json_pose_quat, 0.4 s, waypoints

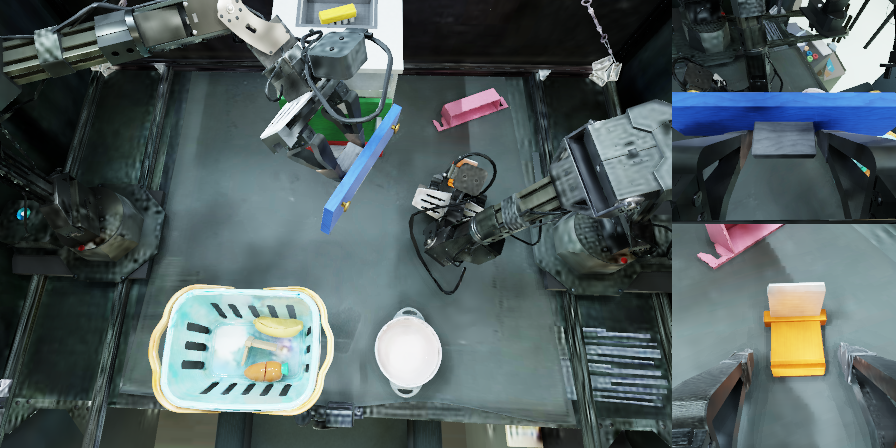R 129 -234 16, 83 -33 -45, -37 -93 0, 60. L 17 -3 306, -47 -63 -62, -87 44 21, 50. Camera -244 3 777, 34 2 -94, 3 -100 -1
{"right": {"position": [0.129, -0.234, 0.016], "rotation": [0.100, 0.836, -0.162, 0.515], "gripper": 0.060}, "left": {"position": [0.017, -0.003, 0.306], "rotation": [0.413, 0.510, -0.742, 0.140], "gripper": 0.050}}

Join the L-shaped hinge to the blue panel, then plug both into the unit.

{"right": {"position": [0.137, -0.238, 0.011], "rotation": [0.102, 0.835, -0.162, 0.515]}, "left": {"gripper": 0.008}}
